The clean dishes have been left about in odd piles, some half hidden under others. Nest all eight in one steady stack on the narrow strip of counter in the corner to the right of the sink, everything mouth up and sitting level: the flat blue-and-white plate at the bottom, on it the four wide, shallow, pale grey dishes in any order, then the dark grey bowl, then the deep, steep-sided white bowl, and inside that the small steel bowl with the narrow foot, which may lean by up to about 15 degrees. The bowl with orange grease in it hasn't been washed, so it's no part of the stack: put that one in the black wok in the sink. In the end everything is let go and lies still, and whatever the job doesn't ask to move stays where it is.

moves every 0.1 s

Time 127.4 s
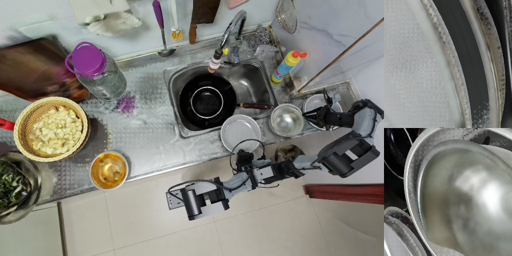C576 R623739320438571532562570465028 L556762285502572569503569428006

R471498497500485500525 L500500500500501500511
R461497496500479500512 L500499499500501500508
R460497495501478499500 L499498499
R461498494502477498500 L498490490
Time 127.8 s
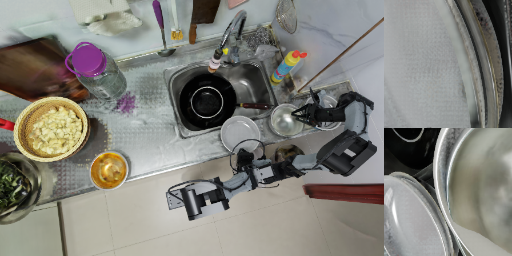C576 R610738319431571516568570478046 L556762284502572569503569428016

R462498493503477498500 L498482482
R463499493503477498500 L500472478
R464500493503477499500 L507464479502498494500
R465501493503477499500 L498467494499490491500
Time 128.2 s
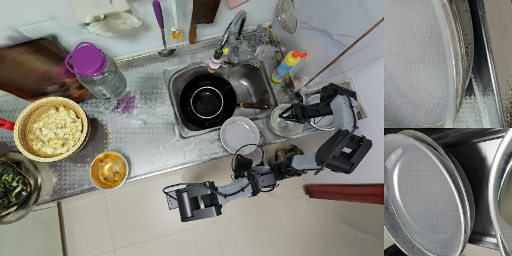C576 R597738317430571498571570497046 L552758277498574567497567426016

R466503493503477499500 L487475508496483490500
R469505495502478500500 L477484518493479489500
R471507496502478500500 L473490522491477490500
R482505498502485500500 L483492514492484491500
